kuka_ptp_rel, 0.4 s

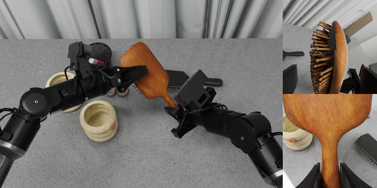R joints 24 77 -76 27 48 -38, 319 -79 210, 49 59 -64, 77 -63 0, 24. L joints -22 85 -86 -65 40 16, 363 26 300, 50 -83 -25, -46 -49 74, 75. Camera -1 -4 861, 48 1 -88, 0 -100 -1

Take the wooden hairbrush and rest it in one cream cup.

R: GRIP(0.0)
L: PTP_REL {A1 -1.88, A2 2.06, A3 -1.25, A4 -0.04, A5 -2.31, A6 -0.14}
L: GRIP(71.9)
